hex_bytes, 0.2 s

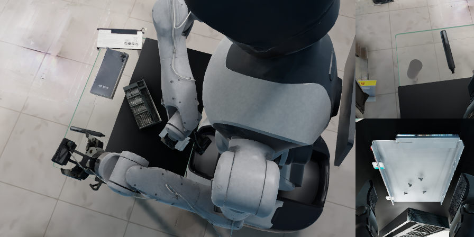R -11 1119 265, -11 99 7, -60 0 -80, 93. L -314 913 158, -77 56 31, 38 1 92, 121. Camera 1128, 0 96 28, 100 0 0

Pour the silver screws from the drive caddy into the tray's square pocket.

7FB8057E87FD7FD802806800800800800800800000
